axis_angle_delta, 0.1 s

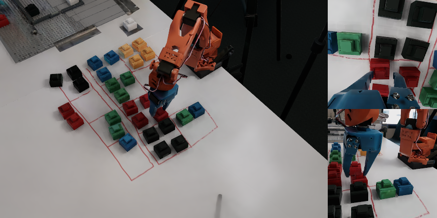R 196 87 36, 3 -1 -100, 100 3 3, 29. Camera 533 525 838, -36 -45 -82, -79 61 1

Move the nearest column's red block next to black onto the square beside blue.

position: -0.2 -0.1 -0.2; rotation: -0.44 0.90 0.02 0.1; gripper: 2.8
